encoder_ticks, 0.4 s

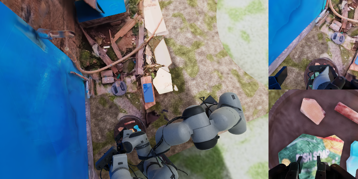R joints 59 45 7 -97 -5 141 63, 268 304 101, -3 -1 -100, 8 -100 0, 32. L joints 5 -64 7 -162 1 125 7, 343 363 502, 47 -2 -88, 2 -100 3, 88. Camera 415 130 1429, 10 -9 -99, -67 -74 0
2719,2561,2132,942,1987,3649,2764,32,2106,1317,2126,205,2059,3470,2129,88

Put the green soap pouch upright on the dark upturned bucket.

2735,2558,2116,933,1968,3670,2799,0,2106,1317,2126,205,2059,3470,2129,88
